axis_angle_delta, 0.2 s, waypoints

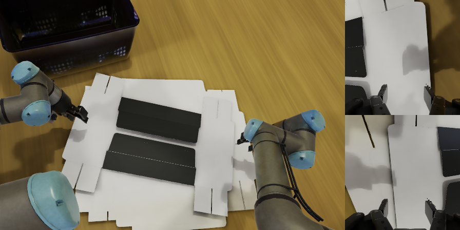R 485 -502 118, 7 39 -92, 30 87 39, 62. L 621 161 94, -6 -38 -92, 31 87 -38, 60. Camera 136 -5 1114, 43 -18 -88, -8 -98 16

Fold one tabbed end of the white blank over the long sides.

right position: -0.2 -0.5 0.1; rotation: -0.02 -0.51 0.86 1.9; gripper: 6.2
left position: 0.1 0.5 0.0; rotation: -0.28 0.68 0.68 2.2; gripper: 6.0
